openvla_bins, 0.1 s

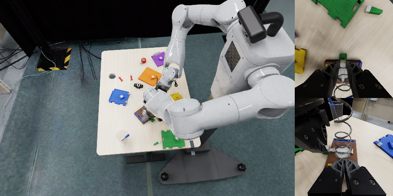R 18 58 1174, -50 79 37, -71 -61 35, 0. L 26 117 1131, -3 44 90, -76 57 -31, 15. Camera 1071, 0 -50 -86

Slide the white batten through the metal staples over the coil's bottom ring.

128 128 128 128 128 128 0 127 127 129 128 128 128 0
